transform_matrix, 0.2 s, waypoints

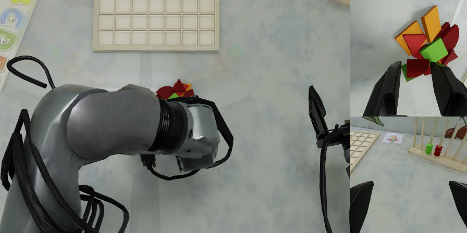R 275 -232 110, 93 19 -32, 20 -98 -1, 82. L 241 -4 19, 37 7 -92, 91 17 38, 31. Camera 151 5 686, 13 1 -99, 3 -100 0
right matrix: 0.311 0.195 0.930 0.275 0.053 -0.981 0.188 -0.232 0.949 -0.009 -0.315 0.110; gripper: 0.082
left matrix: -0.182 0.909 0.374 0.241 0.983 0.167 0.072 -0.004 0.003 0.381 -0.924 0.019; gripper: 0.031

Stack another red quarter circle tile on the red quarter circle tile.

right matrix: 0.311 0.194 0.930 0.275 0.053 -0.981 0.187 -0.232 0.949 -0.009 -0.316 0.110
left matrix: -0.183 0.909 0.375 0.241 0.983 0.169 0.071 -0.004 0.001 0.381 -0.924 0.019; gripper: 0.015
